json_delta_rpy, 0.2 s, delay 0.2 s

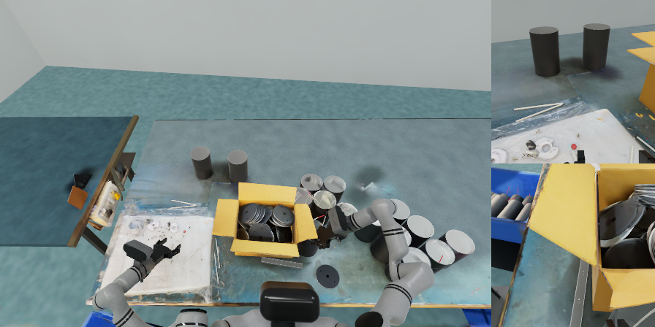R 361 -172 157, -3 60 -80, 100 5 0, 8. L 338 417 153, 77 -32 -56, -38 -92 0, 64. Camera -94 77 1181, 65 3 -76, 3 -100 -2

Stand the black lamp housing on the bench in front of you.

{"right": {"position": {"x": -1.5, "y": -16.8, "z": 9.8}, "rotation": {"roll": -0.1, "pitch": 0.1, "yaw": 0.0}, "grip": 0.00}}
